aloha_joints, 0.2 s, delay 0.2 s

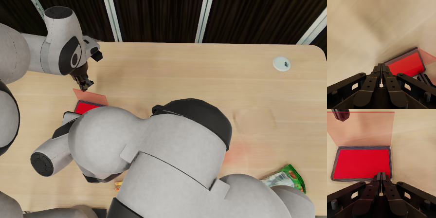R joints 62 33 0 -117 -67 141 87, 355 234 28, 59 -13 -80, -21 -98 0, 1. L joints 11 15 -9 -132 11 137 -11, 483 280 82, -16 8 -98, -64 -77 5, 1. Camera 73 -24 900, 37 0 -93, 2 -100 0
[0.184, 0.268, -0.149, -2.306, 0.183, 2.397, -0.193, 0.02, 1.080, 0.581, 0.003, -2.050, -1.167, 2.462, 1.511, 0.02]

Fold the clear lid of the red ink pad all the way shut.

[0.211, 0.161, -0.144, -2.481, 0.173, 2.472, -0.162, 0.00, 1.081, 0.591, 0.001, -2.045, -1.171, 2.466, 1.517, 0.00]
